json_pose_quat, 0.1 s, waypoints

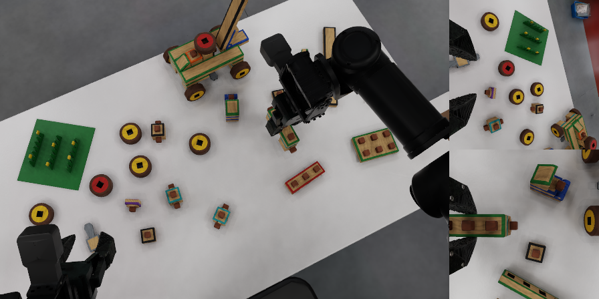R 485 -285 75, 6 1 -100, 3 -100 -1, 31. L 411 177 203, 58 -21 -79, -34 -94 0, 48. Camera 221 -8 1004, 28 -13 -95, -43 -90 0
{"right": {"position": [0.485, -0.285, 0.075], "rotation": [0.007, -0.999, -0.013, -0.028], "gripper": 0.031}, "left": {"position": [0.411, 0.177, 0.203], "rotation": [0.055, 0.932, -0.164, 0.320], "gripper": 0.048}}

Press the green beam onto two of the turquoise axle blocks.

{"right": {"position": [0.476, -0.292, 0.044], "rotation": [-0.001, -1.000, 0.002, 0.004], "gripper": 0.000}, "left": {"position": [0.411, 0.176, 0.203], "rotation": [0.060, 0.932, -0.166, 0.317], "gripper": 0.047}}
